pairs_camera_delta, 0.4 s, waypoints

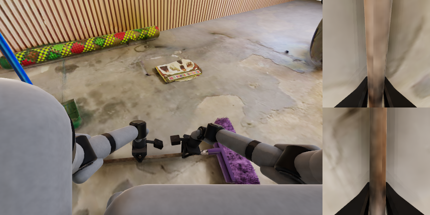R 111 235 789, -36 76 54, -9 -61 79, 18. L -104 251 780, -4 88 46, 9 47 -88, 19. Base. Camera 758, 0 -70 -72

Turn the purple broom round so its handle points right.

R: position x=+74 y=-78 z=-52 rotation rx=+10.5 ry=-2.5 rz=+9.5 grip=-18 | L: position x=+75 y=-110 z=-66 rotation rx=+10.2 ry=-3.0 rz=+9.5 grip=-19 | base forward=+0 left=+0 turn_left=+0.1
